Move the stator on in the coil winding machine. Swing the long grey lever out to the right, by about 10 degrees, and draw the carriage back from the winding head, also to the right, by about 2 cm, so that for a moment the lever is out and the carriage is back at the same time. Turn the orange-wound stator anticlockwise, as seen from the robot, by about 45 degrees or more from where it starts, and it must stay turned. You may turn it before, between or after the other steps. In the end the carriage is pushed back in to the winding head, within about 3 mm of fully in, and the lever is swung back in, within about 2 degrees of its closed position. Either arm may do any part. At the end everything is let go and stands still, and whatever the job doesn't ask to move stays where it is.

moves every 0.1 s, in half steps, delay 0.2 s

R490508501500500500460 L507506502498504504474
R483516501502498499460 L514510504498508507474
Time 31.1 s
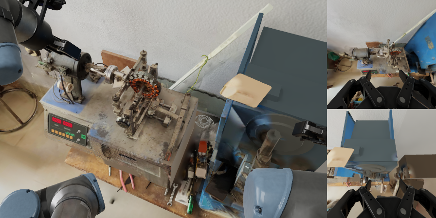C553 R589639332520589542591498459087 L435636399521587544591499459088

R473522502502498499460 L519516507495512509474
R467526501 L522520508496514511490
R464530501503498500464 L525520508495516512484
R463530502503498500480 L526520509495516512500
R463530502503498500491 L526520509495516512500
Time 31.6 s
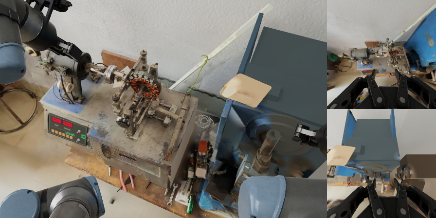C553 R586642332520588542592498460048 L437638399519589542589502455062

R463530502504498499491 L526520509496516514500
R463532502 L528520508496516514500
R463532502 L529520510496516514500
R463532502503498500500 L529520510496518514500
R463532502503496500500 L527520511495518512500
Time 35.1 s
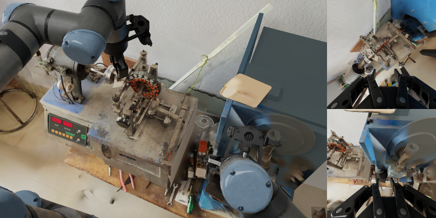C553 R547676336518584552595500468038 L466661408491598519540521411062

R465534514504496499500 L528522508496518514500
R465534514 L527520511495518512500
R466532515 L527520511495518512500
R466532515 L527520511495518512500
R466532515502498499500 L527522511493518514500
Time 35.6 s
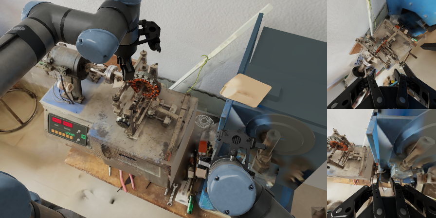C553 R542681338517583554595500470038 L470665410486597517530521407062

R466532515502498499500 L526522509494516515500
R466534515503498500500 L528522508496516514500
R467534517504498499500 L528520508495516512500
R467534517 L528520508495516512500
R468534518 L529520510495516512500
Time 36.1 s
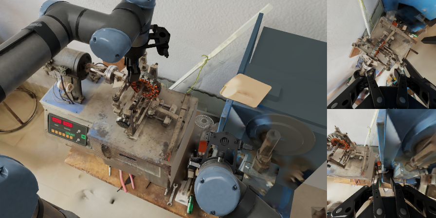C553 R537685340517582555596500471038 L474668411480597516521520404062

R468532518502496499500 L527522511495514512500
R467532520 L527522511496514511500
R468532518 L527522511496514511500
R468532518502498499500 L526522509496514511500
R468532518503498500500 L527520511496514511500
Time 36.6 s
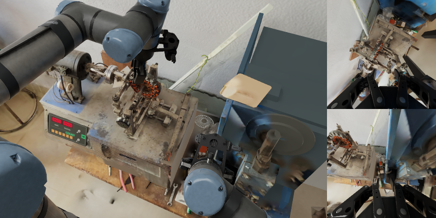C553 R532690343516581556596500472038 L478671412476596515512518402062

R468534521 L529520510495516512500
R468534521504498499500 L529520510495516512500
R470534523 L529522510495516512500
R470532523 L528522508495514512500
R470532523502498499500 L526522509496514511500
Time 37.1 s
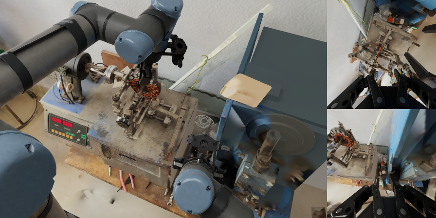C553 R527695346516581557596500473038 L482674414471595515504517401062

R470532523 L526522509496514511500
R470532523502496499500 L527520511496514511500
R470532523 L527520511496514511500
R470532523 L529520510495516512500
R470532523503498500500 L529522510495516512500
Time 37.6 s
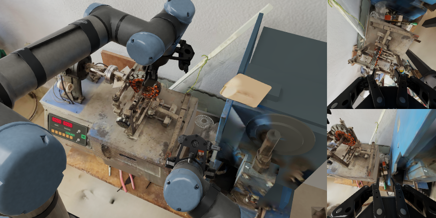C553 R522700350516580558597500474038 L486677415467593515496515401062

R470532523 L529522510495516512500
R472532523504498499500 L528522508495514512500
R472532523 L526522509496514511500
R472532523 L527522511496514511500
R471532524502496499500 L527522511496514511500
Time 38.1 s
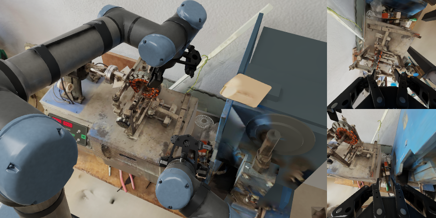C553 R517705353515579559597500475038 L490681416462591516486511402062

R470532523 L527522511495516512500
R470532523502496499500 L529522510495516512500
R472532523 L528520508495514512500
R474530522 L526520509496514511500
R478524518503498500500 L522516508496510508500
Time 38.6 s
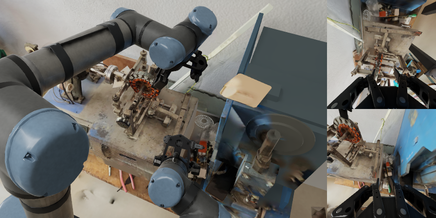C553 R513710357515579560597500477038 L494684418458589516478508403062

R480522517 L519514507496510508500
R480520517 L518514506496510508500
R482520515 L518514506496510508500
R483520514 L516512507498510507500
R483516514502498499500 L515512506498508507500
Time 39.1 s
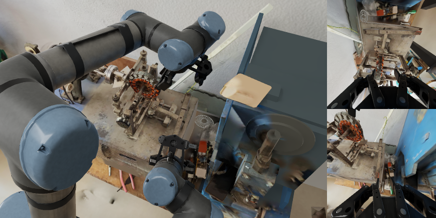C553 R510713359514578561597500477038 L497686419455588517473505404062

R485514513 L515510506497508505500
R486512512 L512510505497506505500
R486512512 L511510504498506504500
R488510510 L511508504498506504500
R488508510 L511508504498506504500
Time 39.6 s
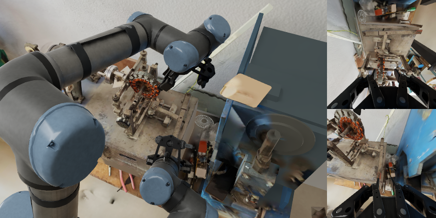C553 R508716361514578561597500478038 L499688420453587518470503405062

R489508509 L509506505498504504500
R491506508 L508506504
R491506508 L507506502500504503500
R492506506503500500500 L507506502
R492504506 L507504502
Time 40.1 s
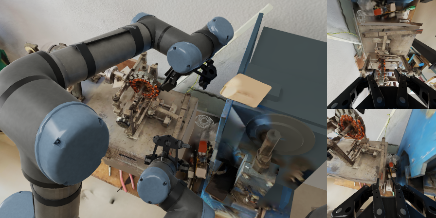C553 R507717362514578561598500478038 L500689420452586518467502405062

R494504505 L505504503500504503500
R494504505 L505504503
R495506504 L505504503
R495506504 L505504503
R494506505 L504504502497502503500
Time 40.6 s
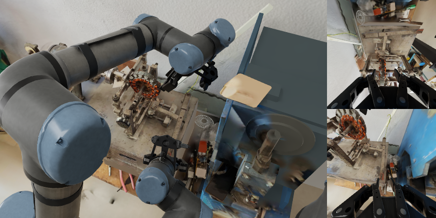C553 R506718363514577562598500478038 L501689420452585519466502406062

R494504505 L504504502
R494504505 L506504501498504504500
R494504505 L507504502
R494504505 L507504502
R495502504 L504504502
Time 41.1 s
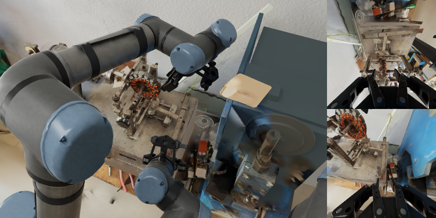C553 R505719363514577562598500478038 L502690420451585519465500406062

R497500503 L503502500
L501502502
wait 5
R499508506 L494510502
R498516510 L488520507
R499522514500498500500 L482530510
R500528516 L478536511500498500500
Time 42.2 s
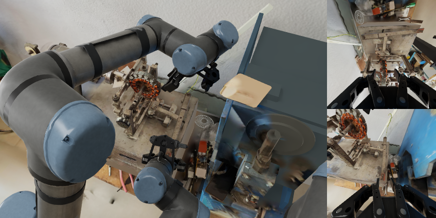C553 R504720364514577562598500478038 L502691421450585519464500407062

R500526516 L478536511
R501530517 L476538509
R504530520 L476538509
R505530522 L475538508
R505530522 L477536506
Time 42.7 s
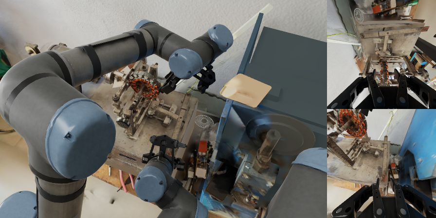C553 R504724366513577563598500479038 L499696423450585519464500407062

R505526519 L481530505
R504524517 L483528504
R503522516 L483526504
R504520515 L484526503
R504518515 L485524504
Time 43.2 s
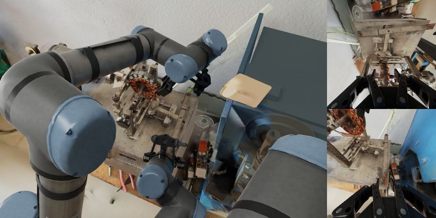C553 R505728370513577563598500479038 L497701424450585519465500406062

R503518513 L487522503
R505516512 L487520503
R503514510 L487518503
R502512509 L488516502
R504512507 L490516501
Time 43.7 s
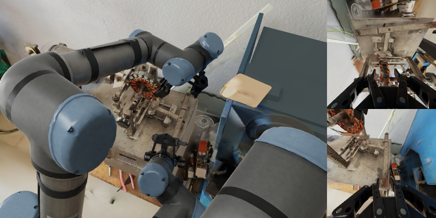C553 R505730372513577563598500479038 L495703424450585519465500406062

R502512506 L491514502
R502510506 L491514502
R502510506 L491512502
R502508506 L493512501
R502508506 L493510501
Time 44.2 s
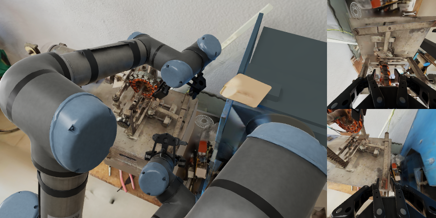C553 R506732373513577563598500479038 L494705425450585519465500406062

R501508504 L493510501
R501508504 L493510501
R501508504 L493510501
R501508504 L494510499
R503506503 L494508499
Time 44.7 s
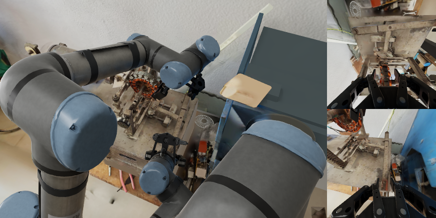C553 R506733374513577563598500479038 L493706425450585519465500406062

R503506503 L494508499
R503506503 L493508501
R501508504 L493510501
R501506504 L493508501
R503506503 L494506499498498501460
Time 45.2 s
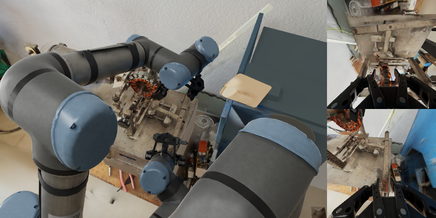C553 R506733374513577563598500479038 L493707425450585519465500406062

R501504502 L496504498498498501460
L496504498500498500460
hold
L500500500500500500460
L500500500500500500462
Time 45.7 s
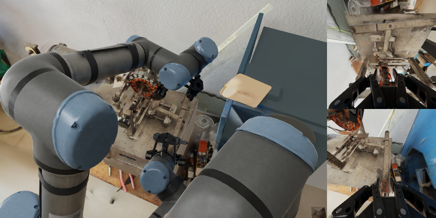C553 R506734375513577563598500479038 L492708425450585518465500406038

L499500498500500500470
L499500498500500500470
L499500498500500500470
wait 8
R512500498 L500500500
R522500495 L501500502
R533500493 L506500501
R540498492 L509500498
